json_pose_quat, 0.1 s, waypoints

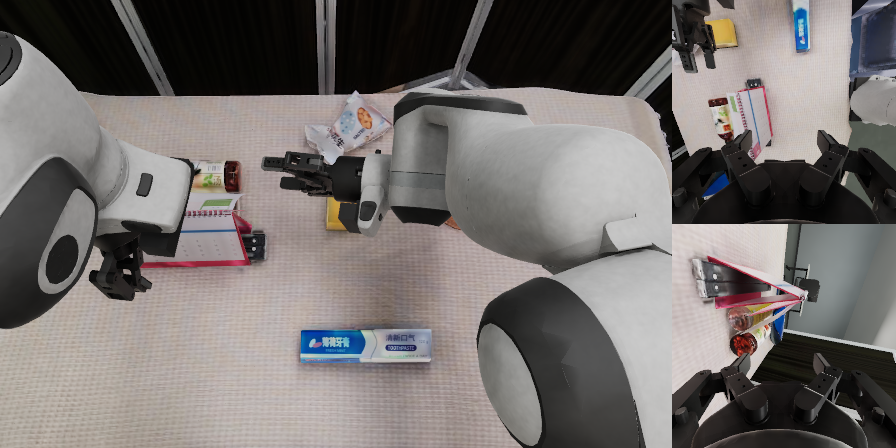R 525 138 147, 10 98 -20, -13 21 97, 85. L 329 245 309, -1 2 -100, -100 2 1, 85. Camera 168 9 853, 36 3 -93, 9 -100 1
{"right": {"position": [0.525, 0.138, 0.147], "rotation": [0.077, -0.019, 0.773, 0.629], "gripper": 0.085}, "left": {"position": [0.329, 0.245, 0.309], "rotation": [0.004, -0.700, 0.714, 0.009], "gripper": 0.085}}

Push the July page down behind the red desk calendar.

{"right": {"position": [0.521, 0.137, 0.149], "rotation": [0.071, -0.019, 0.775, 0.628]}}
